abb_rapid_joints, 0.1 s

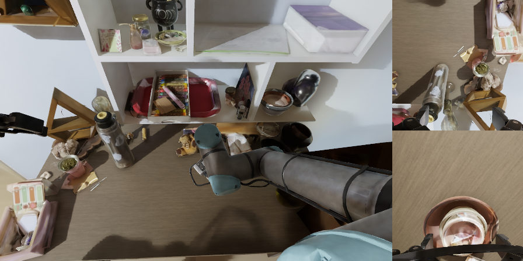R joints 103 -77 125 -146 -108 67, 467 -147 66, 20 -28 -94, 82 58 0, 87. L joints 73 -126 112 -102 -82 -15, 374 369 423, 45 0 -89, 0 100 1, 87. Camera 81 -3 765, 64 -5 -76, -5 -100 3
T_ROB_R: MoveAbsJ [103.0,-77.3,125.0,-145.5,-108.3,66.7], vmax, fine, tool0;
T_ROB_R: g_MoveTo 86.8;
T_ROB_L: MoveAbsJ [73.1,-125.5,111.7,-102.1,-82.3,-14.7], vmax, fine, tool0;
T_ROB_L: g_MoveTo 87.5;

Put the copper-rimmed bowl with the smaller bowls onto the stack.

T_ROB_R: MoveAbsJ [103.4,-80.6,123.6,-140.7,-108.4,67.1], vmax, fine, tool0;
T_ROB_R: g_MoveTo 87.4;
T_ROB_L: g_MoveTo 87.6;
